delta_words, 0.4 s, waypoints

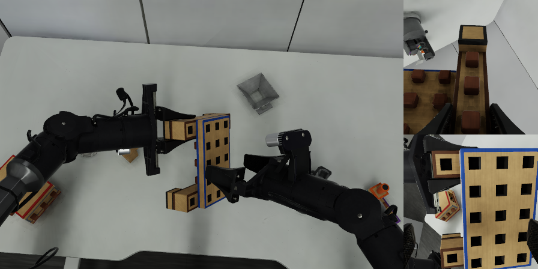R 52 639 220, -75 48 46, 65 64 40, 99. L -26 666 307, 89 38 26, -3 -53 85, 31. Camera 943, 0 92 40, 100 0 0

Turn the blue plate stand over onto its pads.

R right 0 open 1 L right 1 up 33 near 15 tipnear 2 cw 1 tipright 7 close 31
